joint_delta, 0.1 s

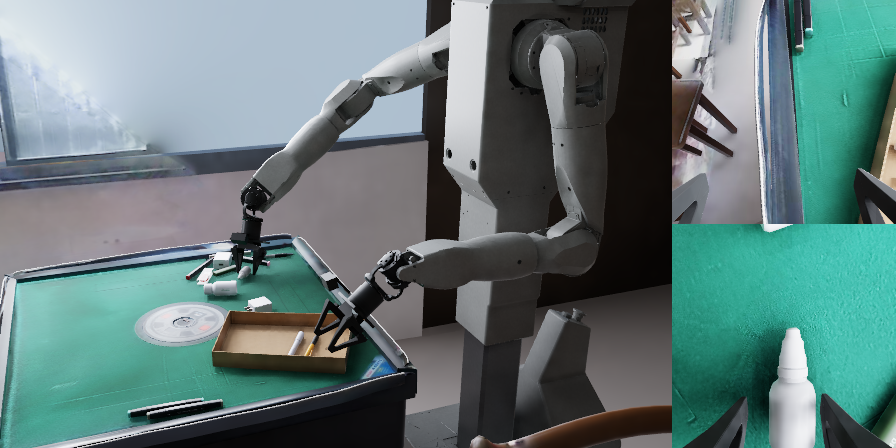R joints -47 -52 83 62 -37 -17 35, 606 -382 19, 24 34 -91, 82 -57 0, 44. L joints -6 8 -1 -98 0 40 1, 594 267 127, 78 4 -62, -4 -99 -12, 89. Torso joints -170. Base. Camera 1057 1550 882, -33 -88 -34, -94 35 0

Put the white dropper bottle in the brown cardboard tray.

R500507500491500505500500 L500500500500500500500499
